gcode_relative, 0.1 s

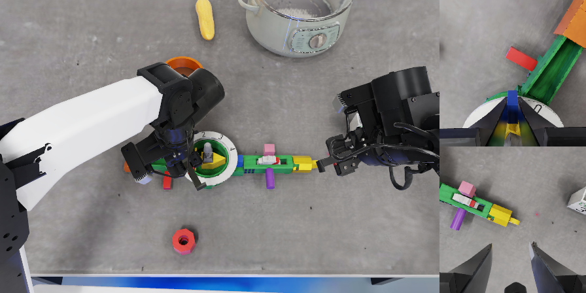R 289 -208 162, 39 16 -91, 39 -92 0, 34. L 291 71 71, 0 0 -100, 86 51 0, 9. Camera 4 -1 706, 46 0 -89, 3 -100 2

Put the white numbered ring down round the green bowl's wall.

T1 G91 G1 X0.0 Y0.0 Z0.0 A0.0 B0.0 C0.0 S34.3
T2 G91 G1 X1.2 Y0.0 Z-0.9 A0.0 B0.4 C-0.1 S22.0
